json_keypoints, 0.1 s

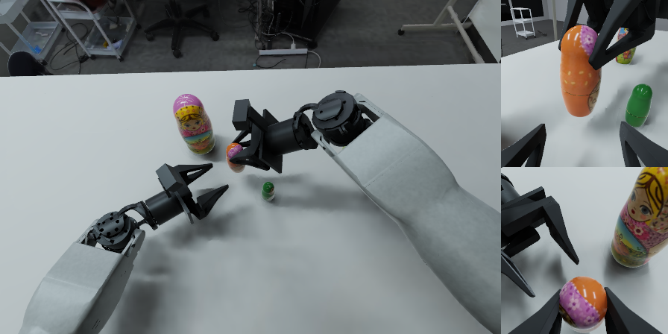R 502 30 121, 8 81 -57, 100 -10 0, 33. L 468 79 72, 56 -82 -14, -82 -57 1, 61. Camera 254 -10 559, 44 3 -90, -1 -100 -3
{"right": {"points": [492.6, -67.2, 190.3, 476.0, 33.1, 121.3, 528.7, 27.8, 121.3]}, "left": {"points": [400.6, 176.8, 88.7, 434.6, 55.8, 72.6, 501.6, 102.0, 72.2]}}

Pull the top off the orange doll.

{"right": {"points": [492.5, -67.3, 190.2, 481.2, 32.6, 121.4, 523.4, 28.3, 121.2]}, "left": {"points": [418.5, 154.8, 86.9, 451.8, 33.7, 70.5, 519.0, 79.6, 69.9]}}
